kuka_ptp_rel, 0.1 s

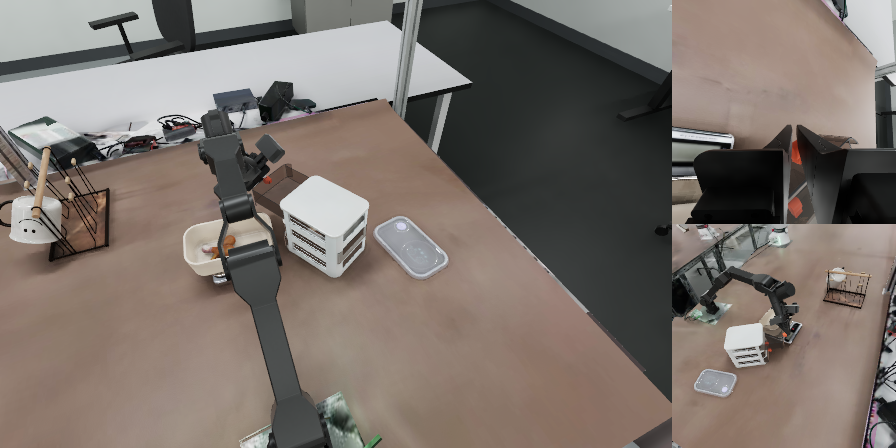R joints -3 142 134 -47 24 -27, 602 -101 132, 50 -44 -75, 12 -82 56, 5. Camera -120 -1 736, 62 -26 -74, -39 -92 0

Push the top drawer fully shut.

PTP_REL {A1 -0.28, A2 -0.43, A3 -0.20, A4 -1.18, A5 -0.10, A6 -0.22}
GRIP(4.6)
